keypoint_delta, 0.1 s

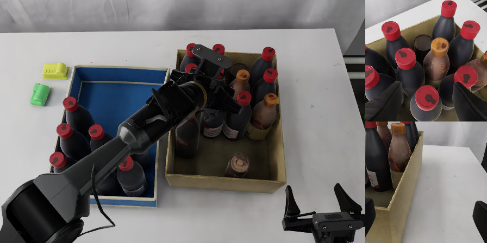R 290 699 190, -4 26 97, 100 -2 5, 100. L 82 619 409, 42 67 61, 83 -1 -56, 54. Camera 865, 1 89 46, 100 -1 0

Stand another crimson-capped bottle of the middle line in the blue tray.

R500500500496500500505499500 L501516496494512492486509496
